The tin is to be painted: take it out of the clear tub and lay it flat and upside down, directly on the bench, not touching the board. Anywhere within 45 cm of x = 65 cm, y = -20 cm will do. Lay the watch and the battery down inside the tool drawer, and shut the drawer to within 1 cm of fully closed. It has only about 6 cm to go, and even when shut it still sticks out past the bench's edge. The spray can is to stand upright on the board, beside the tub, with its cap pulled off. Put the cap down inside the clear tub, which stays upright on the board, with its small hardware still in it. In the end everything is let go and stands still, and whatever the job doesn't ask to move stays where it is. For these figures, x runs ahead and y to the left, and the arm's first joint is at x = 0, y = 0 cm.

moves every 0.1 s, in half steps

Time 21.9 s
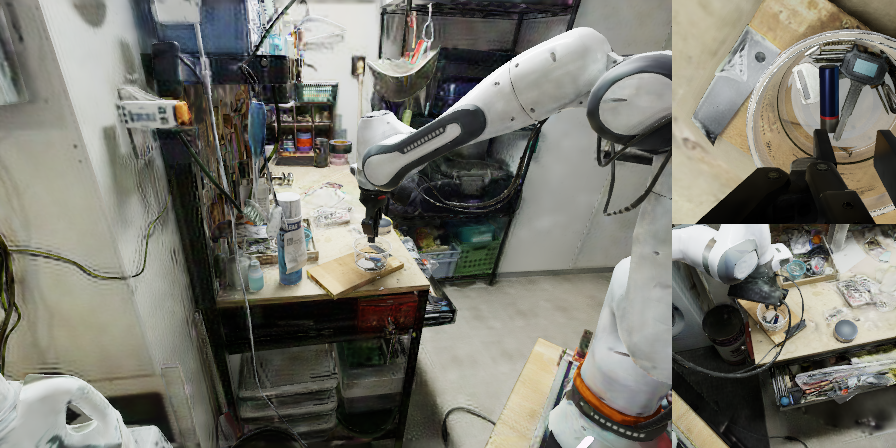C526 R528611457505599513461514409028e604507368

hold
hold
hold
hold
hold
hold
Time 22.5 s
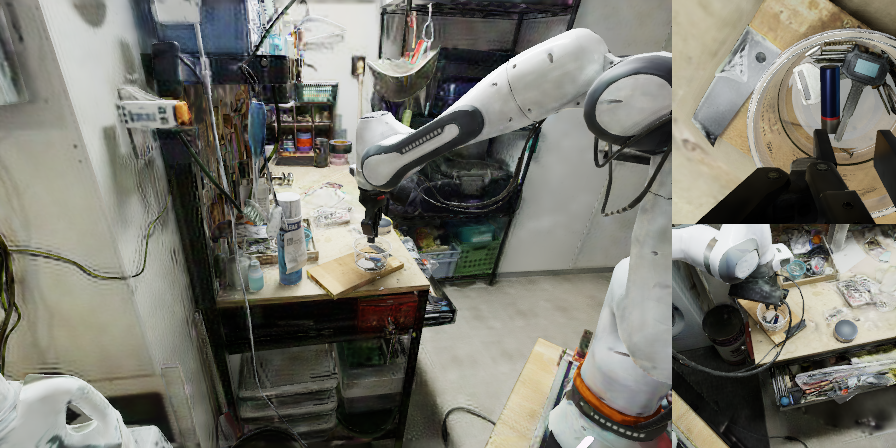C526 R527612457506599512461514409028e603508368

R504510499500506500475
R506522501500512500475
R511546502500524500478
R514566502501534502487
R514574505501534502500
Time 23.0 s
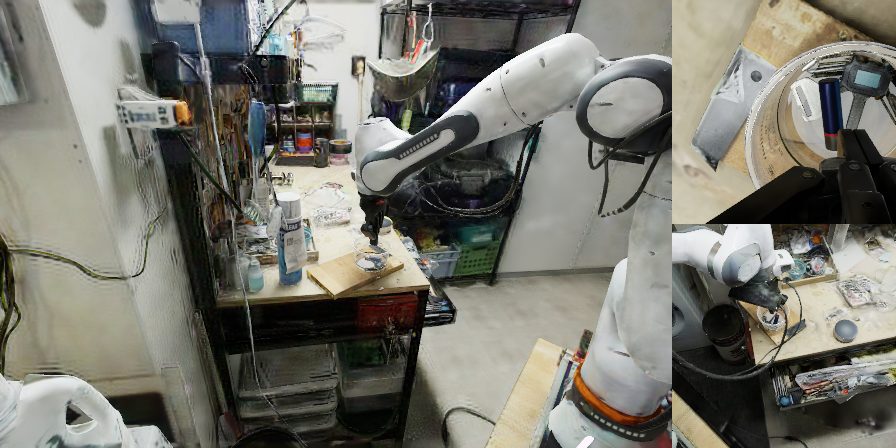C526 R529617457509599511452513413003e601508370

R512572506504532502500
R508556507505522504500
R505542506504514505500
R502530506504506505497
R502524506504504505497
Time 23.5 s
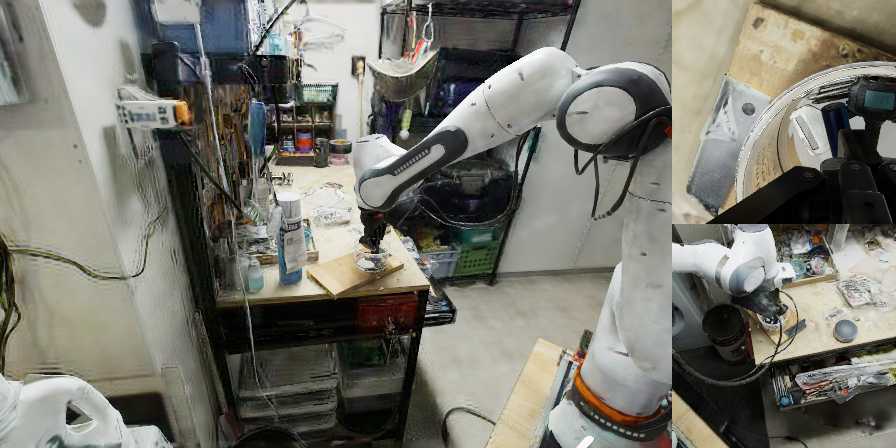C526 R530626458511599509443514419001e598510372

R501520504505504506498
R502518503505504506500
R501514502504502505500
R503510500504502505500
R502508503505502504500
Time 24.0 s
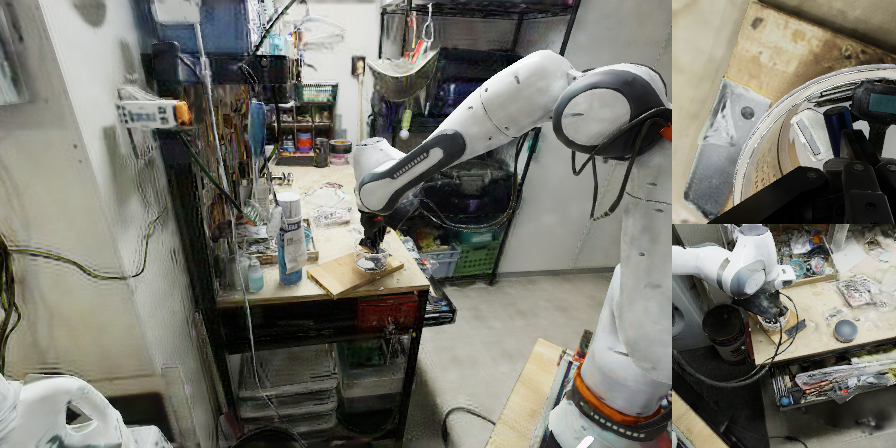C526 R530628458511599510443514419000e597511373

R503506508507502502500
R505506514510502500500
R508506517512502499500
R509506518512502496500
R509506518514500495500
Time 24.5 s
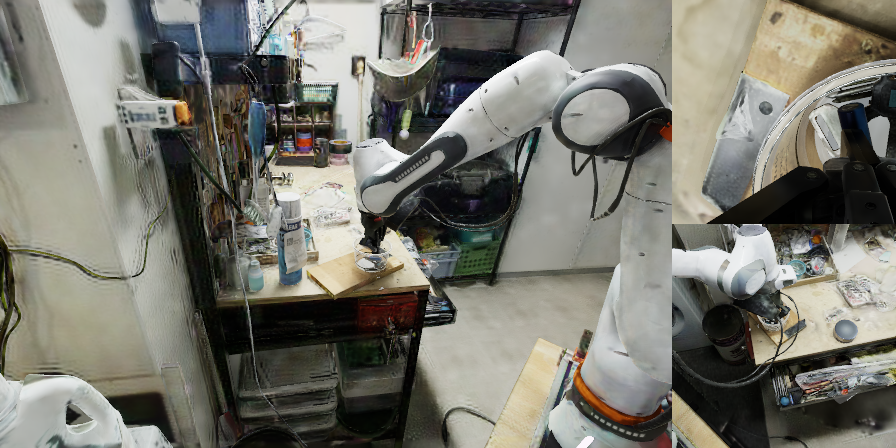C526 R531627461513598514443519420000e597511373

R506506515512500496500
R504508512510500497500
R500506507507500500500
R500504503
R498498501
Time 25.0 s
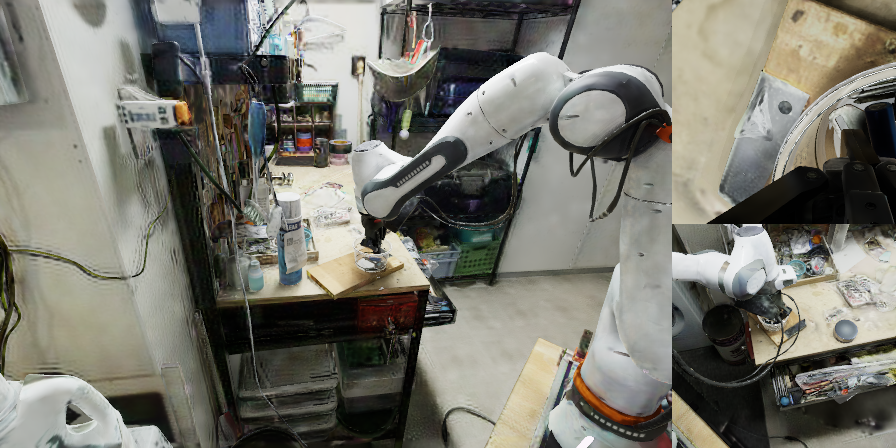C526 R532628463515597518444523421000e597511373

R497492500
R495484496504494502500
R492476493501486502500
R489474488500474503526
R489474486495464504526
R489476483495462504523
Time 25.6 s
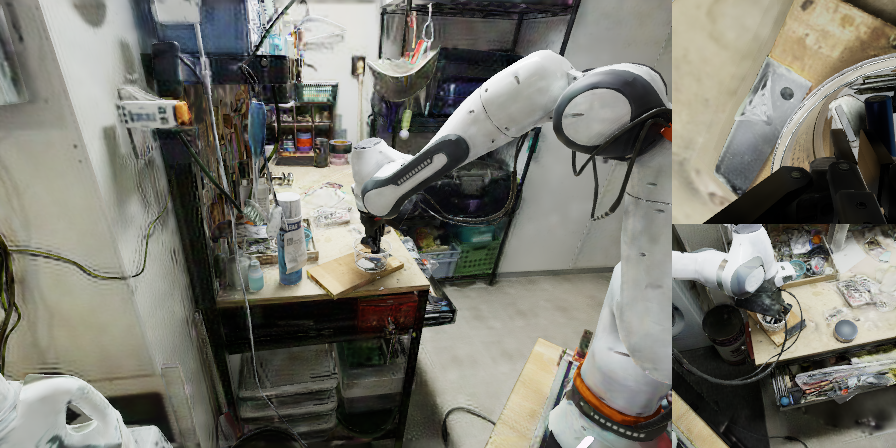C526 R531626463514597519453524415016e597511373

R490482480494464505515
R489486476492466506506
R492492476493476508500
R496494478495486506500
R498496481496492508500
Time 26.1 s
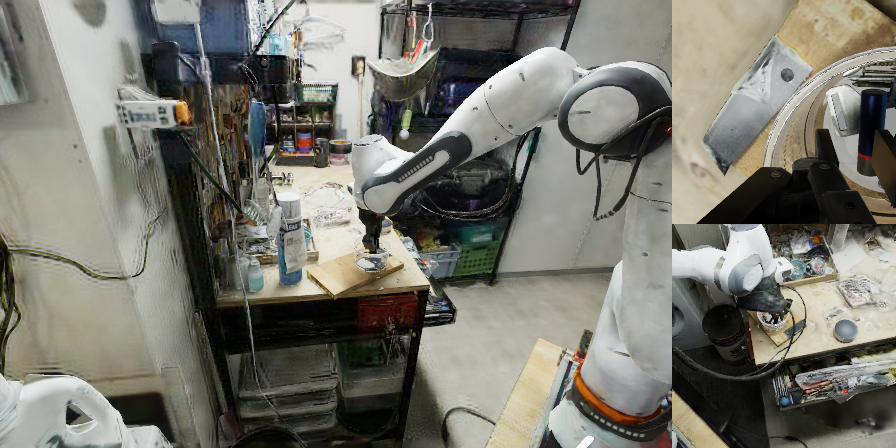C526 R530624462512597519466522409026e598510372

R499496483496494508500
R498496484496496508500
R498496484496496508500
R499494486498496507500
R502496489
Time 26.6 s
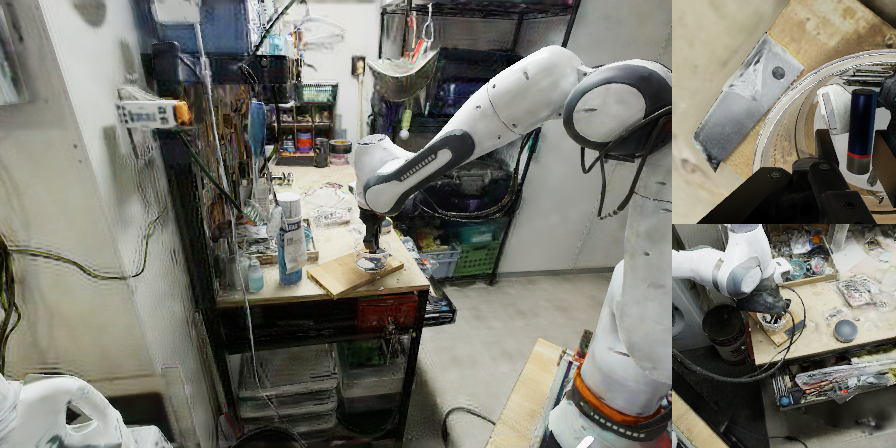C526 R530624461509598518467520408026e599510371

R502496493
R500500497
hold
R497502502
R497504502
R498502504
R498502504
R498502504
R498502504
R498502504
R498502504
R498502504
R498502504
R498502504
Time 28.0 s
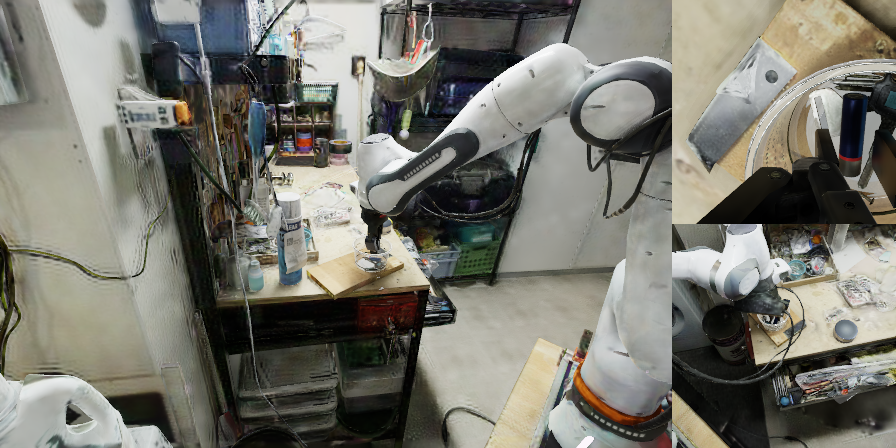C526 R530624460508598518467520408026e601509370

R498500504
R498500504
R498498504
hold
hold
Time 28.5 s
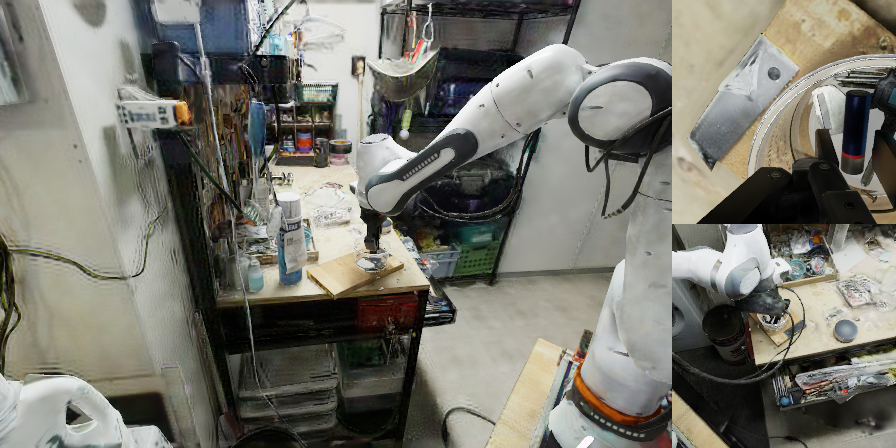C526 R530624460508598518467520408026e600509371

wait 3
R499504498498502501500
R496506498
R493512498495504504500
R489516498495504504500
R490520500495504504500
R492520503
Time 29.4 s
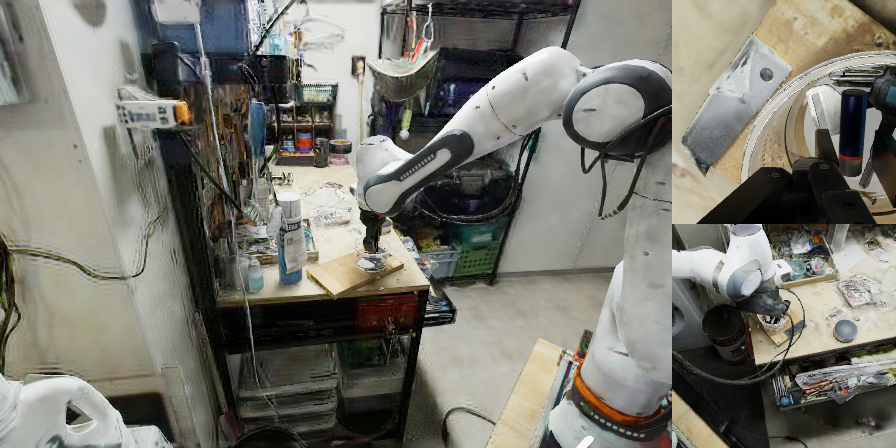C526 R529626460507598516465518408026e599510372

R495520504
R497520502
R496516501
R496512501
R496506498
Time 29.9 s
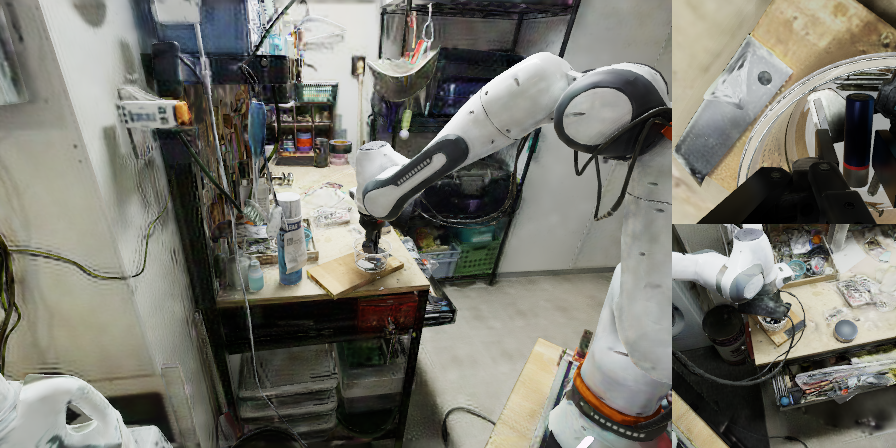C526 R529629461508598516464517408026e598511373

R496502498
R497500500500498503491
R498500501500498503491
R500502503500498503493
R502502503
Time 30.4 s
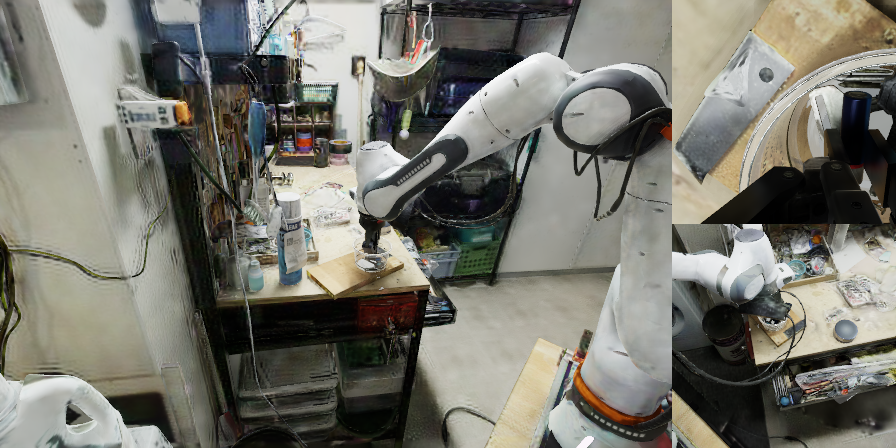C526 R529629461507599516464517408017e597511373

R501502502
hold
R500506500
R499508498
R500514497
R500518497
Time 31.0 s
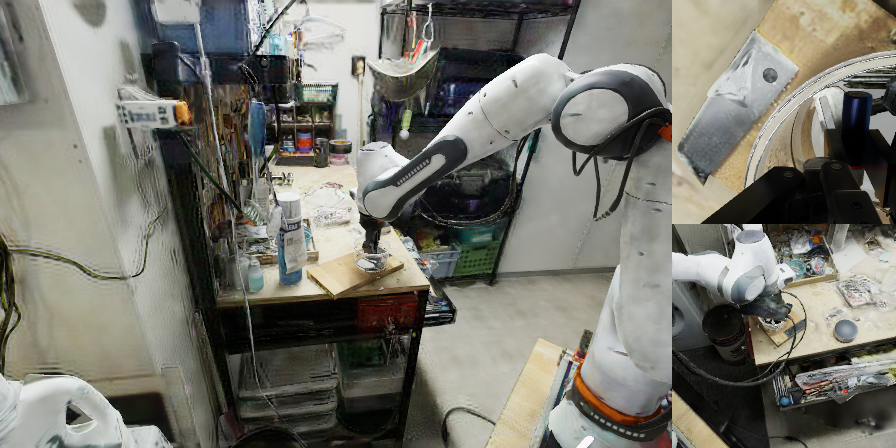C526 R529630462506599516464517408017e597511373

R500518497
R500516497
R502510496
R502506496
R502506496
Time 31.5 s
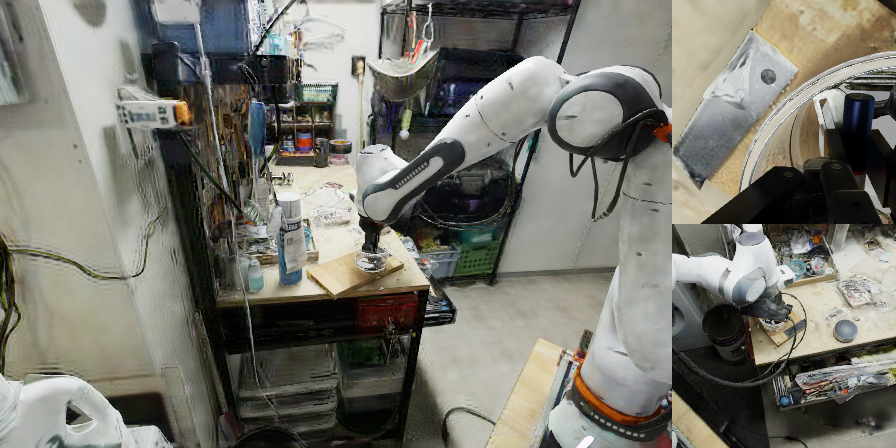C526 R529631462506599516465517408017e596512374

R502506496
R502506496500500500483
R502506496500500500483
R502506496500500500486
R502504496500500500487
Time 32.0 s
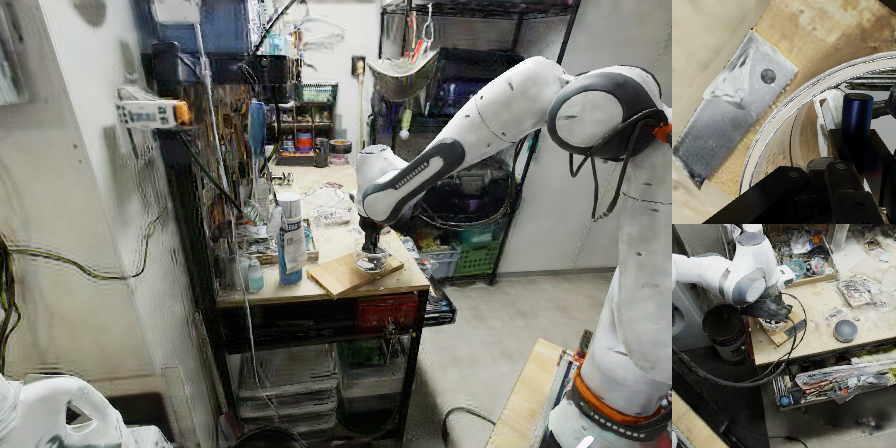C526 R529631462506599516465517408014e597511374

R502504496500500500487
R500500500500500500487
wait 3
R500492497
R499484496
R498458491
R499434486
R497396480
R499366473
R502366473
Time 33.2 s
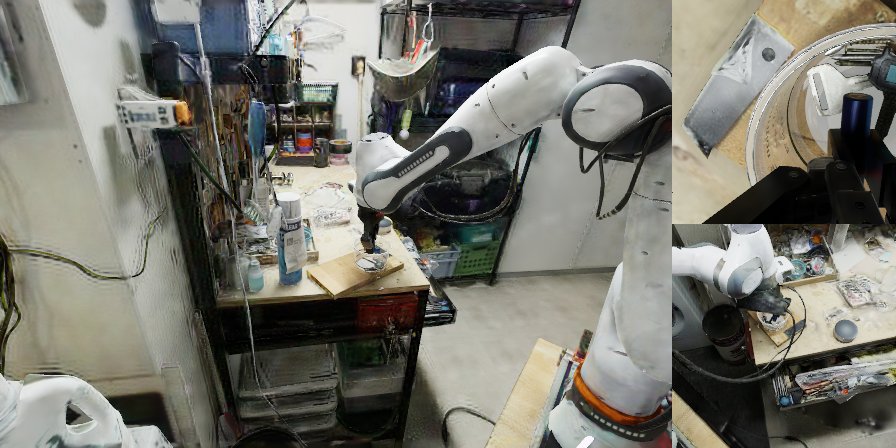C526 R527621461504599516465517408014e600509371

R506380475
R510418480
R512452486
R511476492498500494490
R510484493498500494490
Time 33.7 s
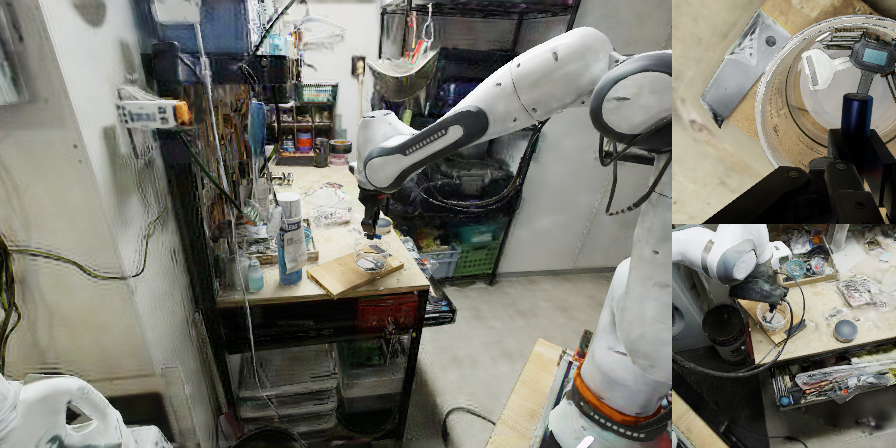C526 R527610458504599516465516408013e605507368

R510486493498500494490
R506484495
R504486499
R503488500
R504492502
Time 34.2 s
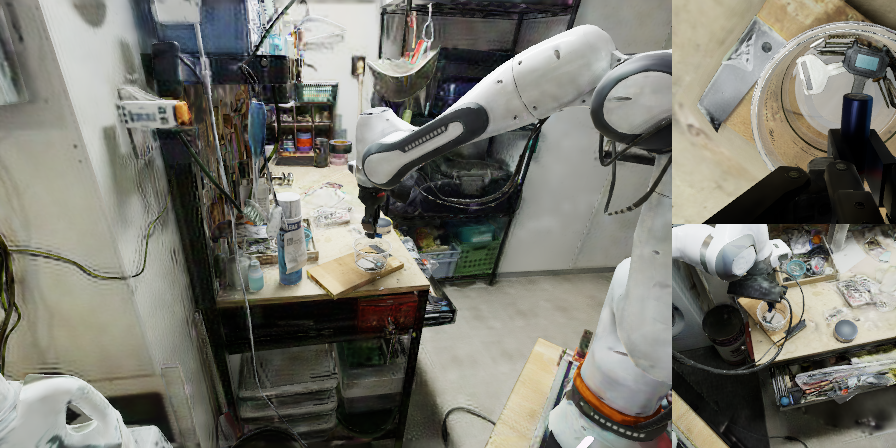C526 R527609457505599515465516408013e605507367

R505496504
R505500504
R504502502
hold
hold
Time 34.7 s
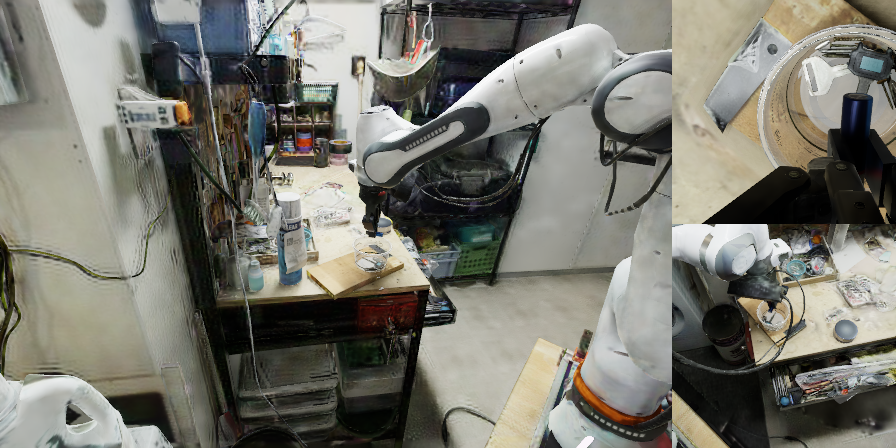C526 R527608458506599515465517408013e605507367

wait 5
R520504513498496501490
R538506527498490504490
R560508542498484507490
R573508553496480511490
R577508555494478515490
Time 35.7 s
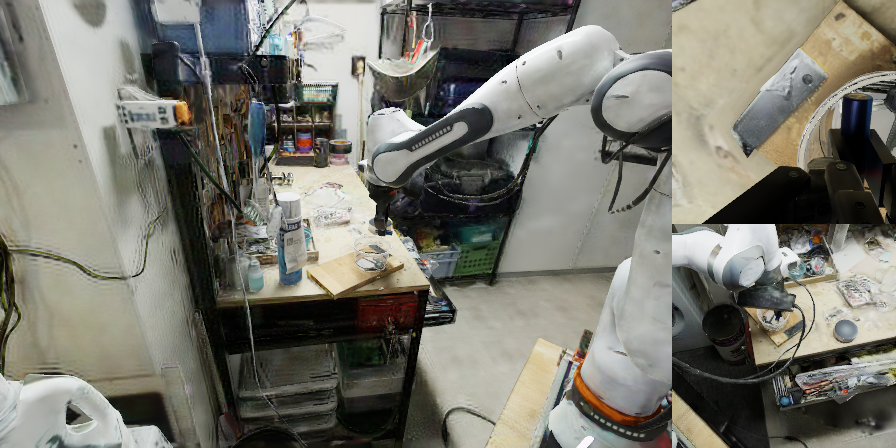C526 R537610464506599514472516405013e607507368

R555504539494482515490
R552504538494482515490
R549504538494480515490
R555506546493478518490
R543506540495484516490
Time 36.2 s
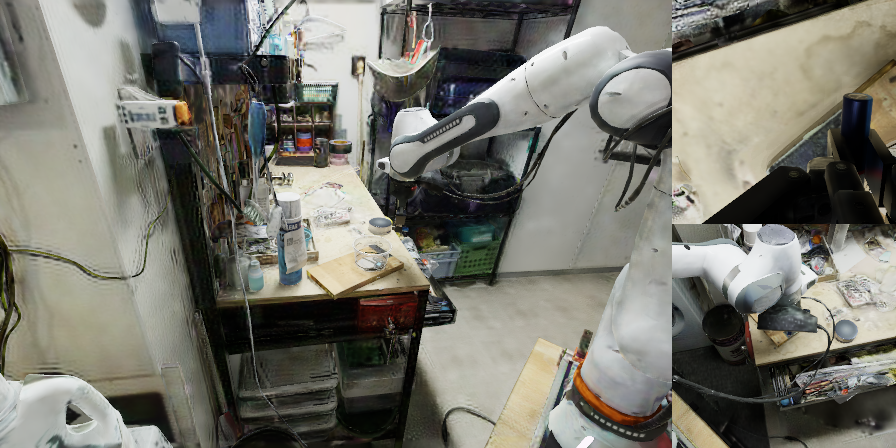C526 R550611472500600510482510402013e610506370

R548506547495482516490
R550508550496480515490
R557510555495478516490
R545512549497484512490
R546516553497484512490
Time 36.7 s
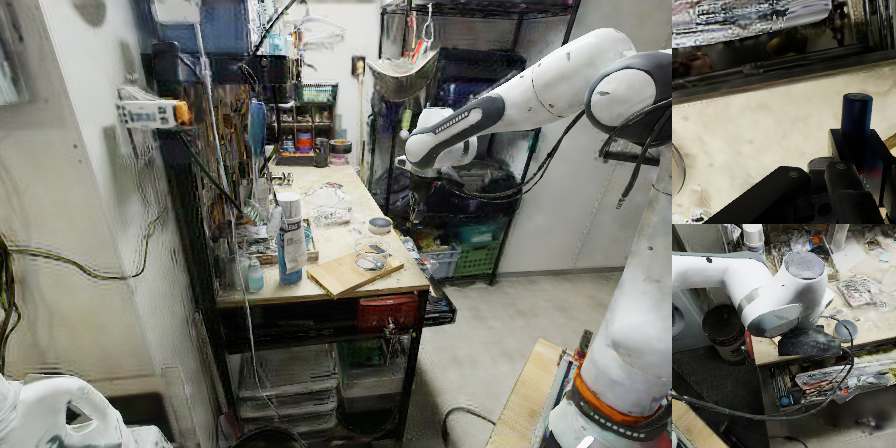C526 R562612479494600506493506400013e612506372

R546520558495482514490
R550520565495480514490
R554532572495480514490
R553542573492480513490
R537540562494482512490
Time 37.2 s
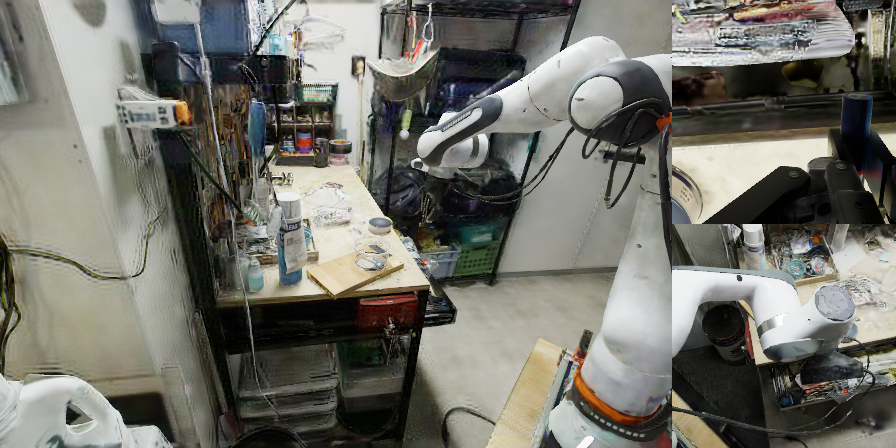C526 R575617487488599502504503400013e611508377

R526556558494484509490
R520568555494486509490
R508562547494490509490
R501574544497492510490
R491582542499494508490
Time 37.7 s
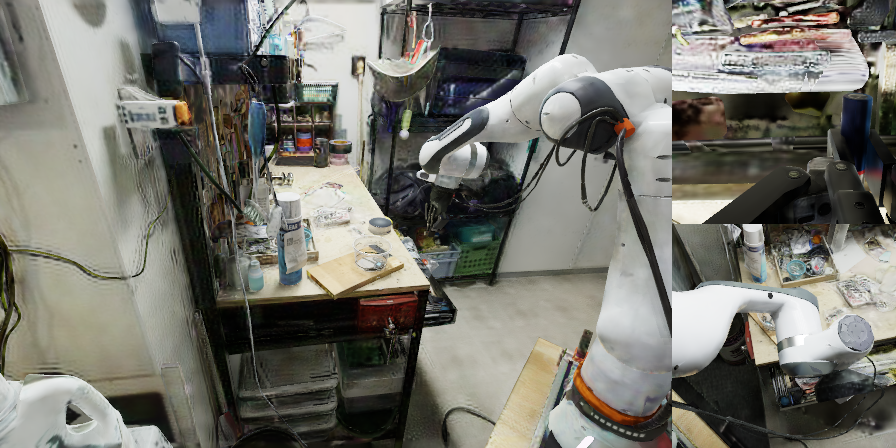C526 R580628491486599497512499401013e608513386

R487584540502494509490
R482592539503496508490
R478598537503498508490
R475602537503500508490
R477582535503502508490
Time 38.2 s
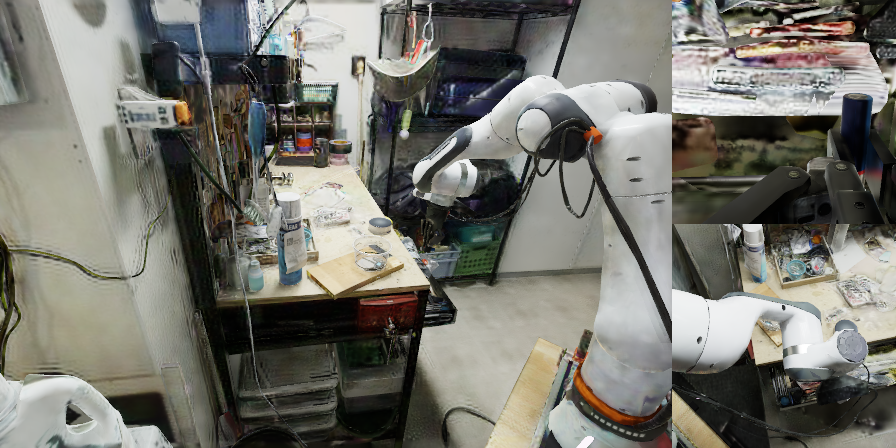C526 R579642493486599496514498401013e604518393

R478582534503502508490
R477586535503502508490
R475594534504502509490
R480580533506502508490
R480586533505502506490
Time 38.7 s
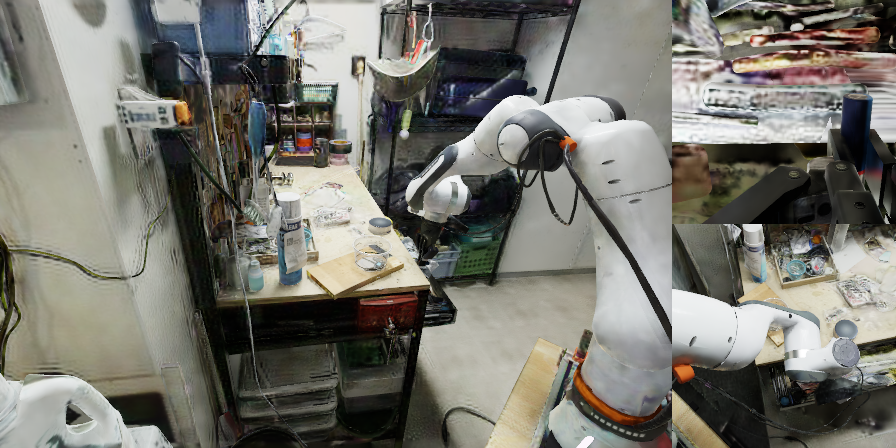C526 R577658494486599496514498401013e600526400

R479588531505502506490
R477592533504502509490
R480572530504502509490
R483568531504502509490
R483562531504504509490
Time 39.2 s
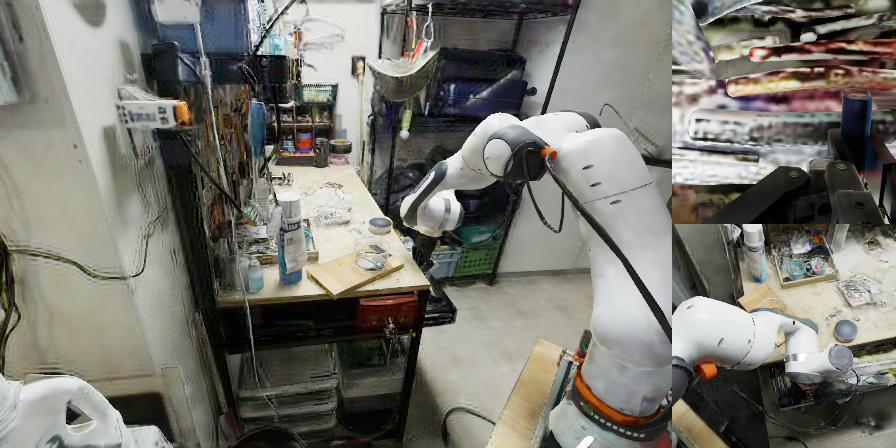C526 R575671494487599496515498401013e597532406

R482556529504504509490
R482546526503504508490
R484542525503502508490
R484538525504502509490
R485536524504504509490
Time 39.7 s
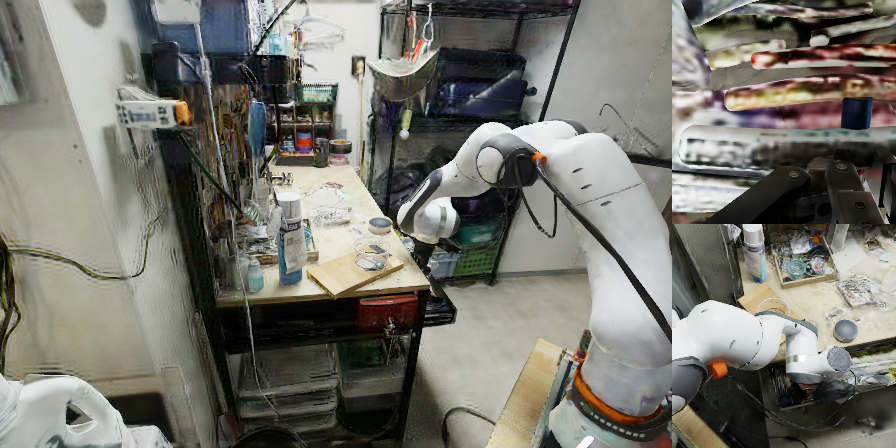C526 R573677495487599495515497401013e596537409

R487532522504504509490
R490532523504504509490
R488530524504504509490
R490528523504504509490
R489526521504504509490
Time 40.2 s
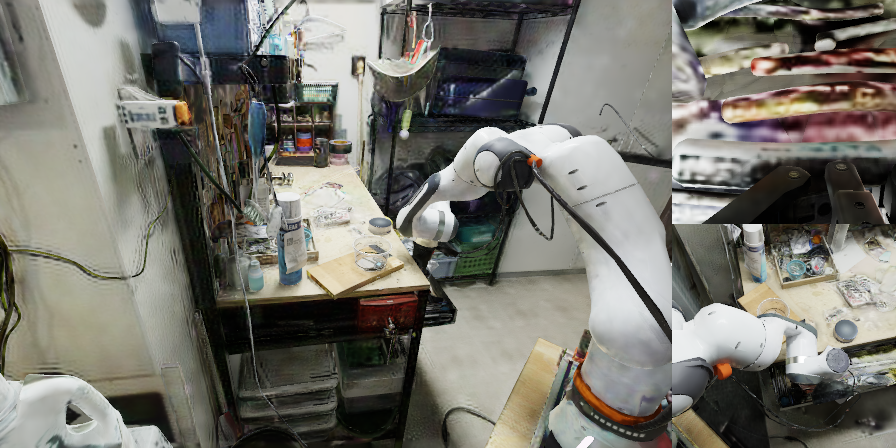C526 R573681495486599495515497401013e595539410

R489524521503504508490
R489520521503504508490
R490516523505504506490
R490514520506504508515
R490514520504504509515
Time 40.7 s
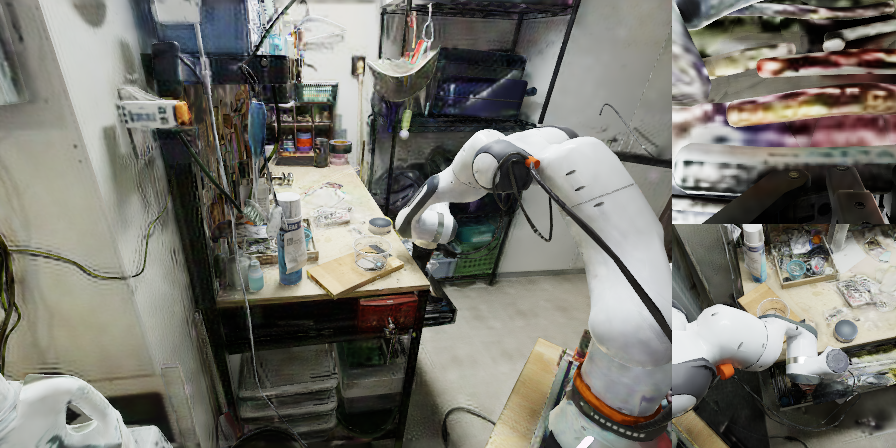C526 R572682496485599496514499401017e595540411

R494512515503502508515
R498510511501502504507
R499506508
R498502504
R496500501
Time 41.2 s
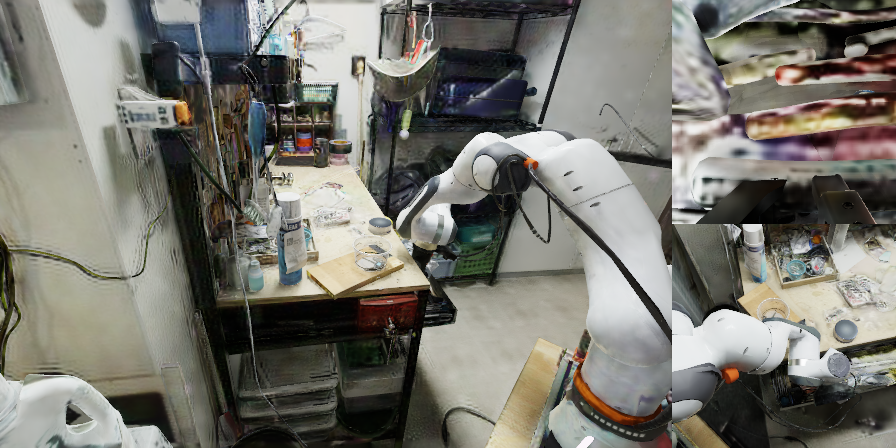C526 R572684498483598497513500401028e596542413

R498498497
R500498497
R502498496
R502498496
R502498496
R502498496
R502498496
R502498496
R502498496
R502498496
R502498496
R502498496
R502498496
R502498499
R502496499
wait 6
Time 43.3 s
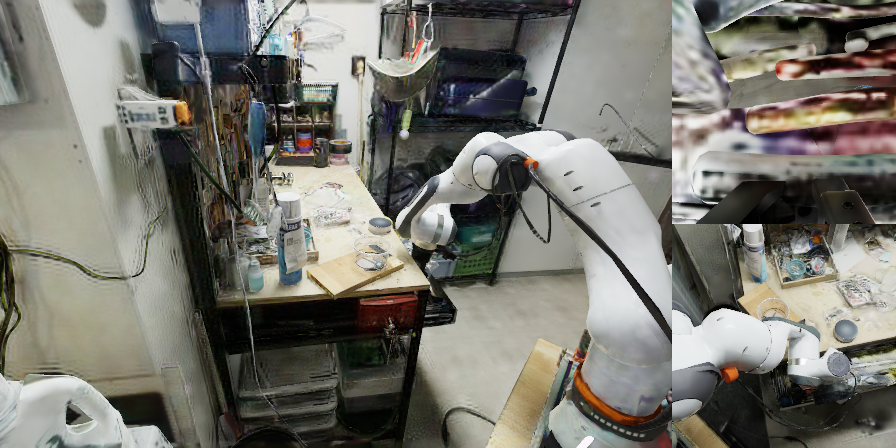C526 R571684498483598497513500401028e596541413

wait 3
R503480498
R506456498
R512412496
R520374493
R525348486
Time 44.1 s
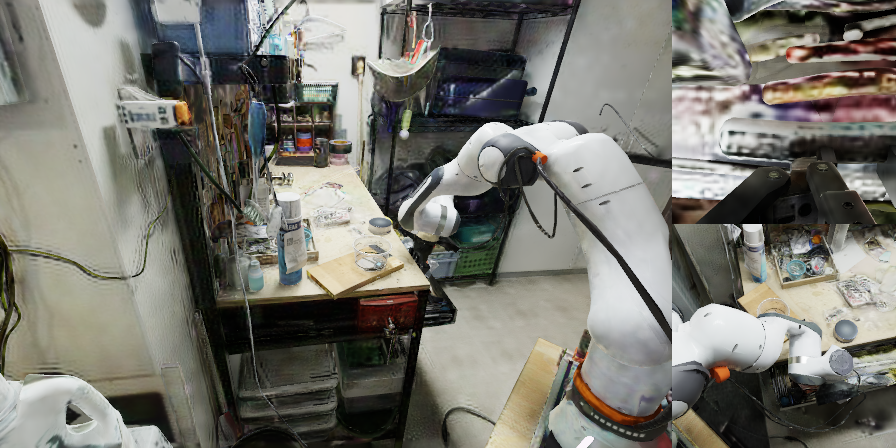C526 R573673499482598499514502401028e598535409

R528334481
R527334477
R528338474
R528344474
R527348477
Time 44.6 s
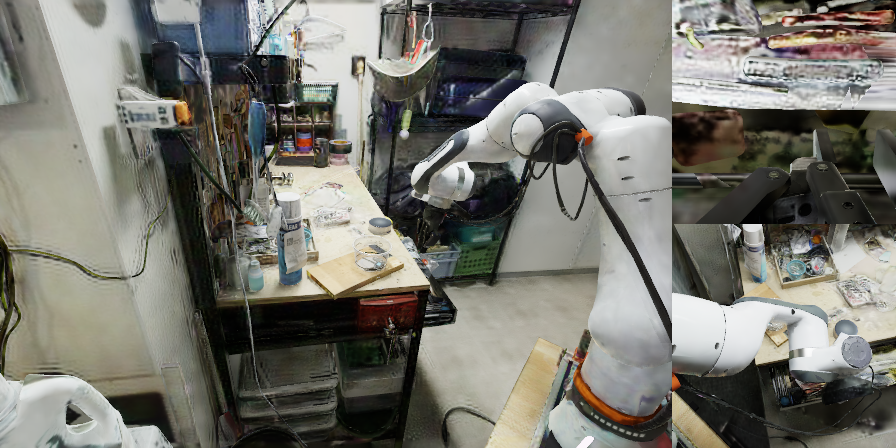C526 R577642498481598499514501401028e605520396

R518358474496504495500
R509368473496508495500
R491386464495514494500
R477402457494518492500
R458426449493522490492
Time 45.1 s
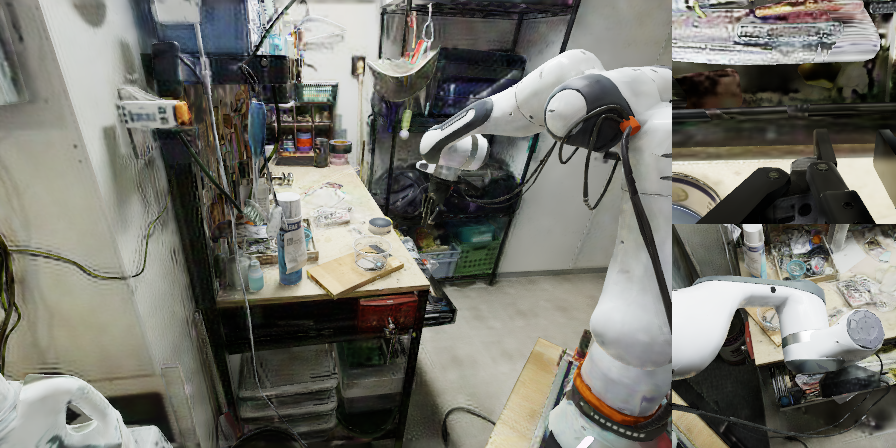C526 R576619493481598498508500400027e610512385

R448444444492526489492
R456464455494522489494
R453478455494524489500
R448486454493526488500
R442490451493528488500
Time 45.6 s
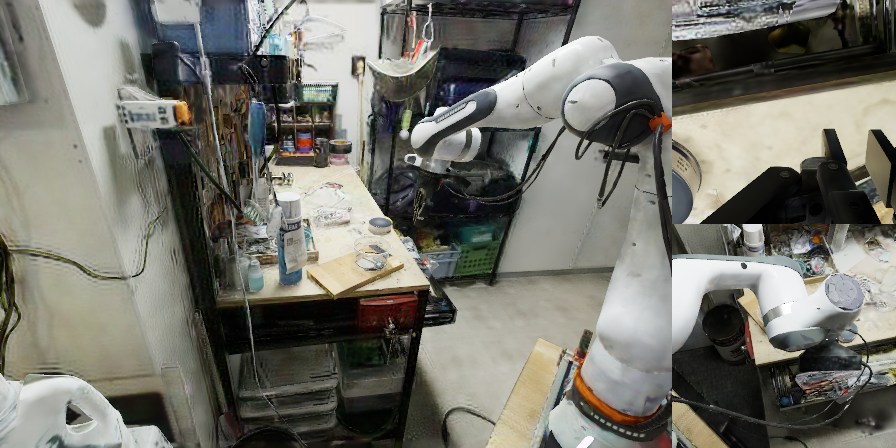C526 R565613484485599497494496400020e610509378

R433492448493530488500
R429494446493532488500
R429494446493532488500
R451494462494524489500
R451494462497524490500
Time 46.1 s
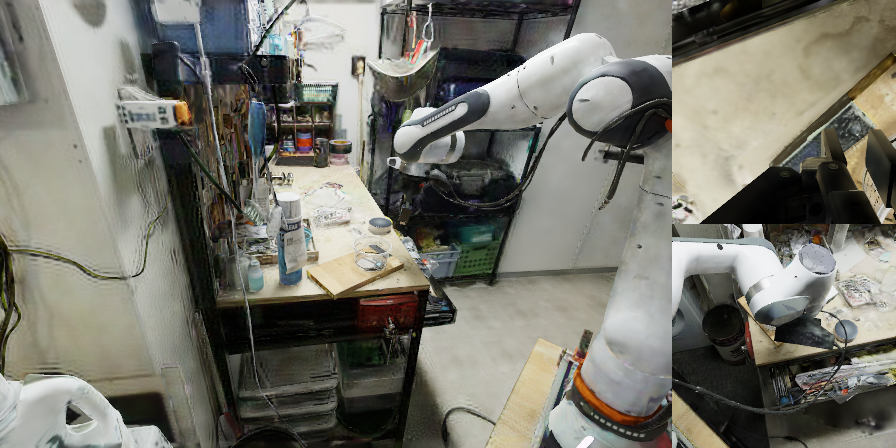C526 R550612474488599495478492403020e608508375

R448494462496526488500
R439494456496530488500
R451494465497524490500
R449494466497524490500
R454494469496524488500
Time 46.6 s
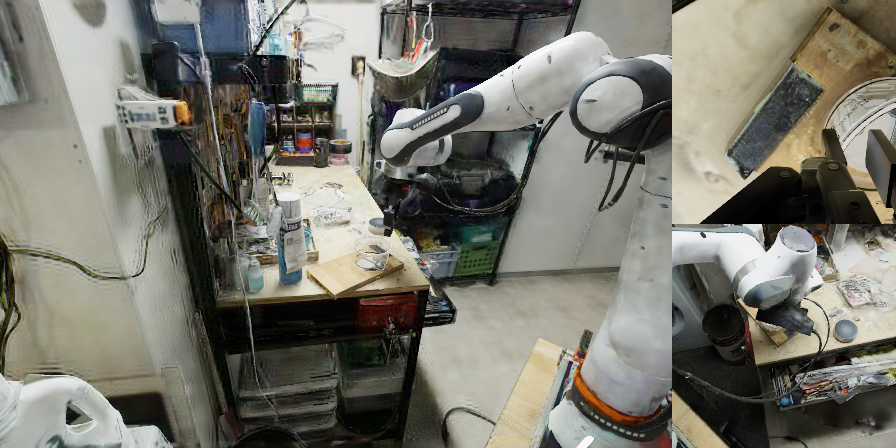C526 R539612466490599494464491407020e606508373

R454494472496524488500
R456492475497520490500
R461492485498518491500
R475492497498512491500
R481494502498512491500
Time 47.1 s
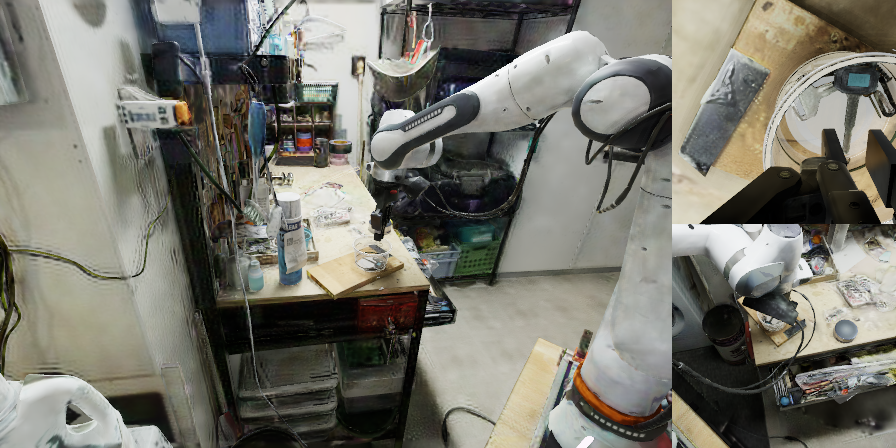C526 R532612459491599492454489412020e605508372

R484494505498510491500
R481496505500510490500
R480496503500508490500
R478498504500508490500
R478498504500508493500
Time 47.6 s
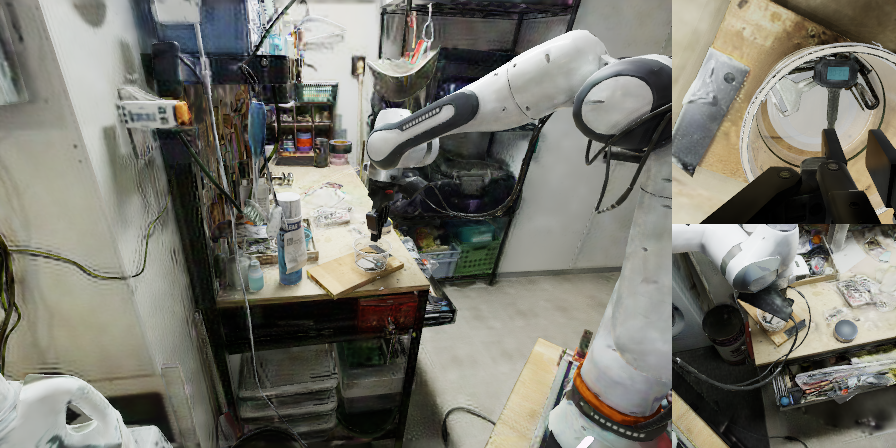C526 R529611457492599492451489414020e604508372

R480500507500508493500
R486500511500508493500
R488500514500506493500
R489500516501504492500
R492502516501504492500
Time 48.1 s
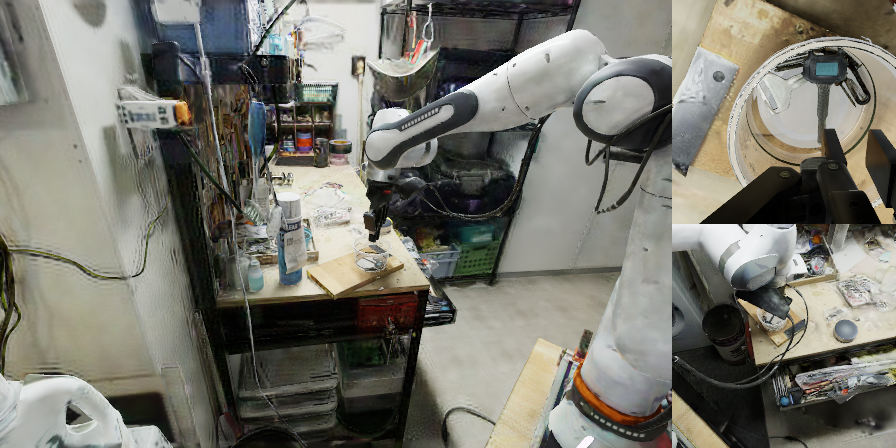C526 R528611456492599492449489415020e604508372

R492502516501502492500
R493502518500502493500
R492502516501502494500
R494502515
R497500510
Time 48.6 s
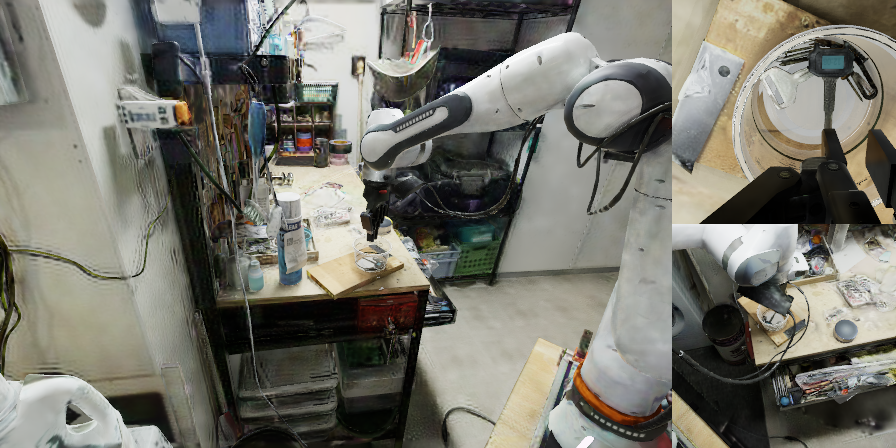C526 R527612457495600492448491415020e602509373

R501498504
R504496502
R504496499
R503498498
R502498496
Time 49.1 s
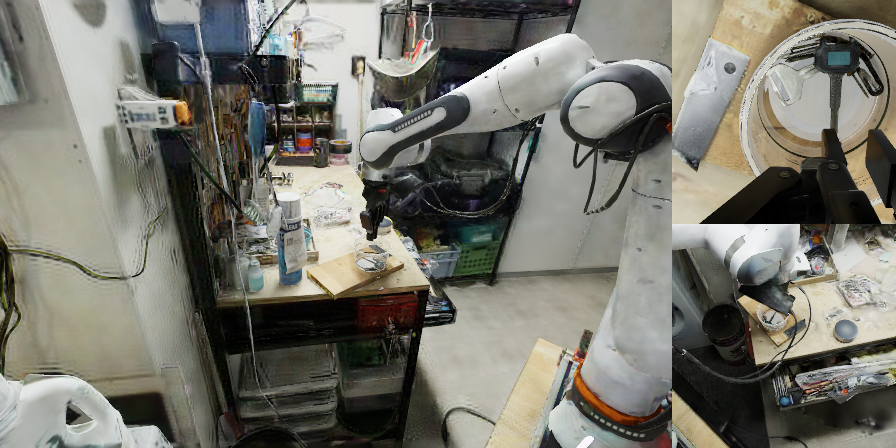C526 R527612458495600492447491416020e602510374

R501498494
R502498496
R502498496
R503498498
R503498498
R503498498
R502498496
R502500496
R502500496
R502502496
R503502498
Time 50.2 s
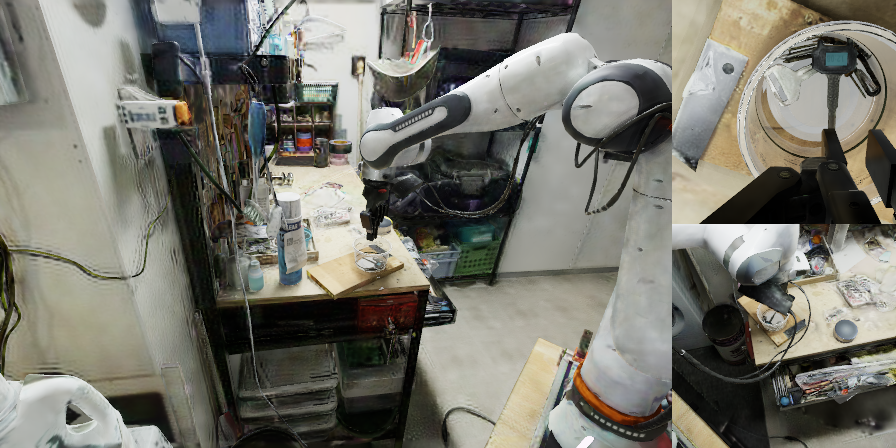C526 R527611458495600492447491416020e602509374

hold
hold
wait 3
R500516500500496500500
R500532497502494499500
R499554496
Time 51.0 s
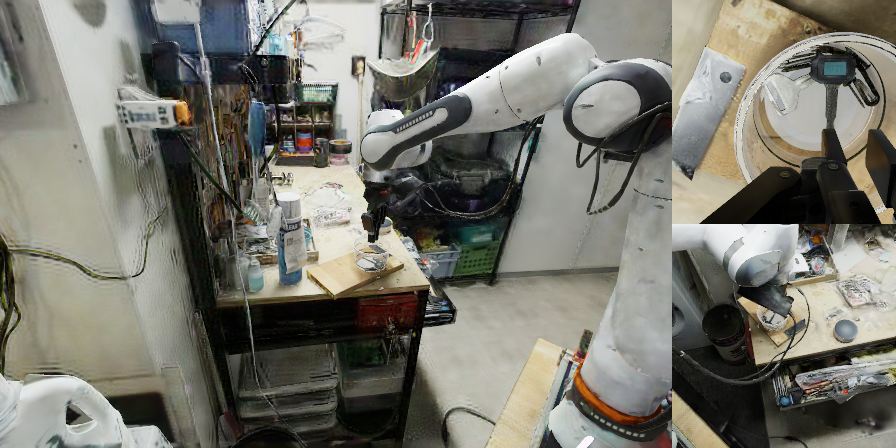C526 R528613457496600491448491415020e602509374

R496568498
R492560503
R489558506
R489552508
R487544510
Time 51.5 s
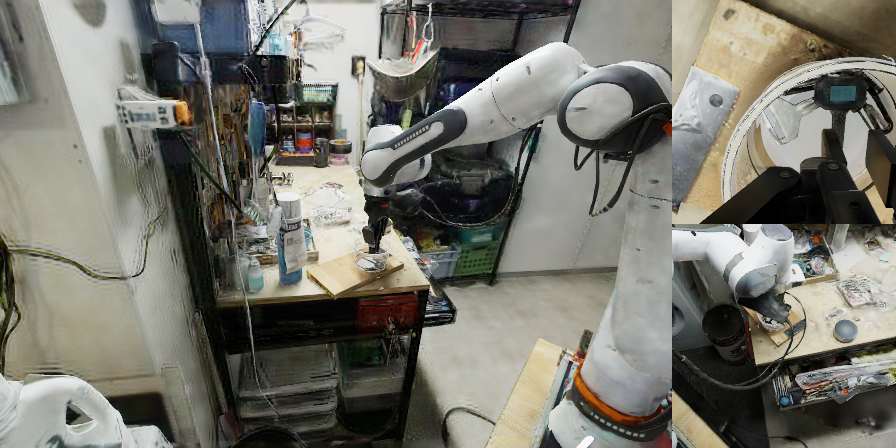C526 R529622455497600492449491414020e601510375

R487540510
R486536508
R484526509
R484526509
R484526509
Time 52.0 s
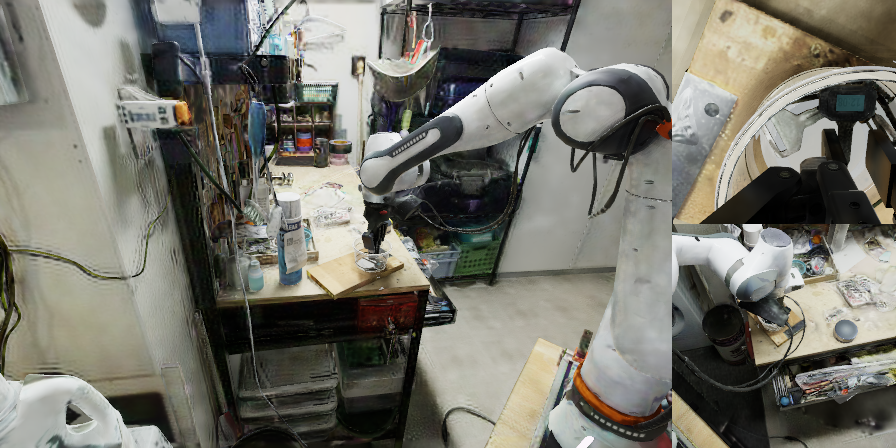C526 R528626455497600492449492414020e599511376

R486528508
R486530508
R486528508
R486526508
R484520509
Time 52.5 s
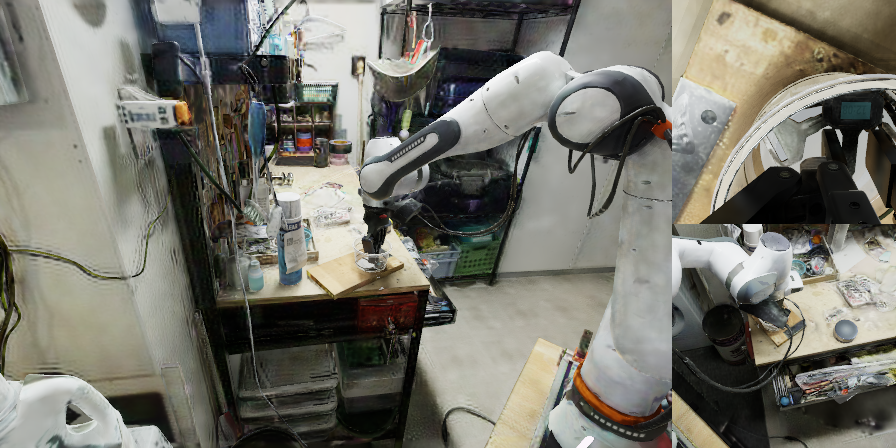C526 R529629455498600492449492414020e599511376

R484516509
R484514509
R484512509
R484512509501500504480
R486512508500500503480
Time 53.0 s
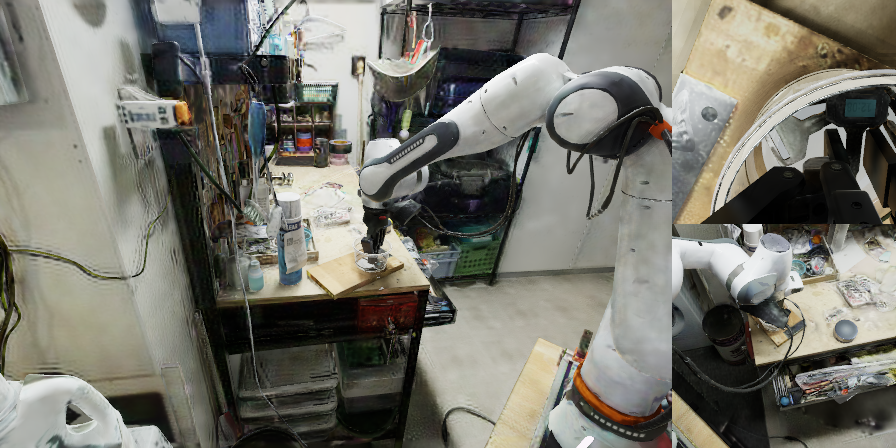C526 R528630456497600493450492414013e598512377

R488508504500500503483
R490504503500500503493
R492502503500500503495
R494502502498500501495
R496502501500500500495
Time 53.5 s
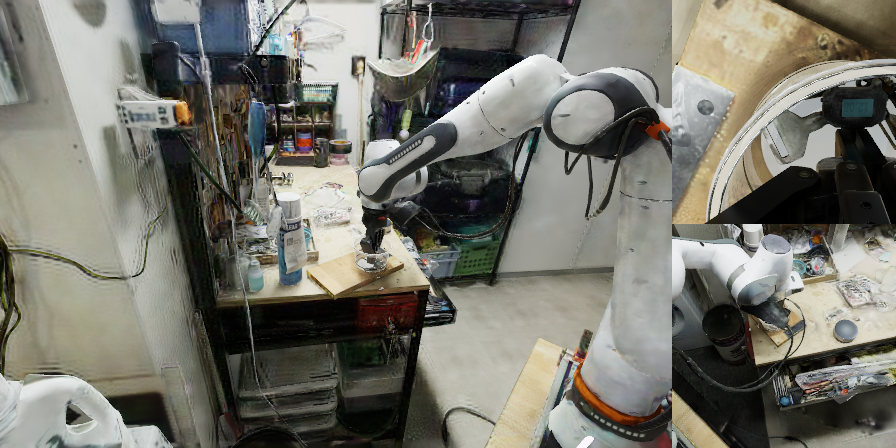C526 R527630456496600493450492414006e598512377

R498502501
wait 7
R500494500
R501484502
R502460503
R505436504
R511400504
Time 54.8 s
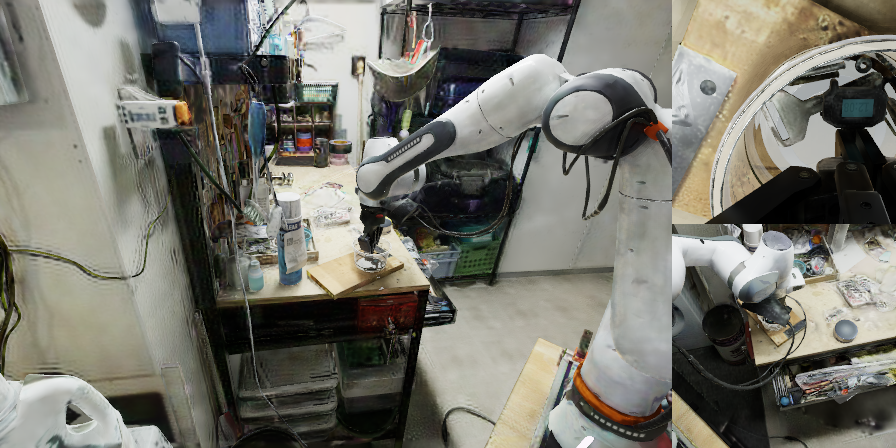C526 R525628457495600493450492414006e598512377

R517370502
R524370499
R529380498
R532418496
R534452495500502493495
